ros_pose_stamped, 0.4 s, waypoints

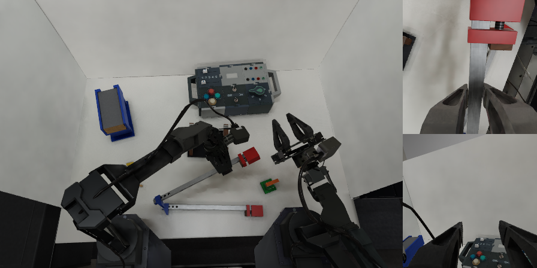R 274 -194 397, 90 40 17, 42 -89 -16, 42. L 210 -44 195, -23 -31 -92, -90 -29 32, 15. Camera -20 32 1017, 39 -1 -92, -4 -100 -1
right_pose: {position: {x: 0.2737, y: -0.1945, z: 0.3973}, orientation: {x: -0.640, y: -0.081, z: -0.732, w: 0.219}}
right_gripper: {position: 0.0422}
left_pose: {position: {x: 0.2098, y: -0.0439, z: 0.1946}, orientation: {x: 0.804, y: -0.562, z: -0.006, w: 0.195}}
left_gripper: {position: 0.0148}

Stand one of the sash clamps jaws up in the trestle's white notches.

right_pose: {position: {x: 0.2597, y: -0.1272, z: 0.3950}, orientation: {x: -0.622, y: -0.143, z: -0.678, w: 0.366}}
right_gripper: {position: 0.0417}
left_pose: {position: {x: 0.2271, y: -0.0324, z: 0.2244}, orientation: {x: 0.824, y: -0.458, z: 0.001, w: 0.334}}
left_gripper: {position: 0.0000}
